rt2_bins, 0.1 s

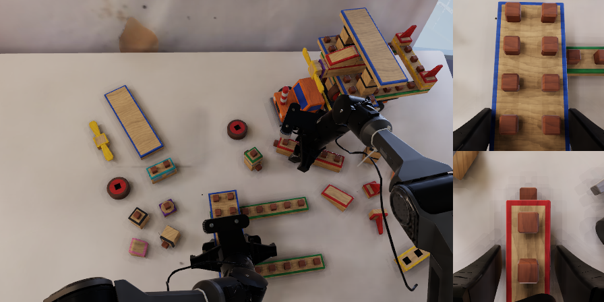R 464 -127 17, 12 33 -94, 93 -37 -1, 45. L 228 40 47, 58 8 -81, 14 -99 0, 63. Camera 10 47 845, 48 0 -88, -1 -100 0

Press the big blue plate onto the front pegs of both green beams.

0 128 128 128 128 128 128 136 128 128 128 128 128 128 196
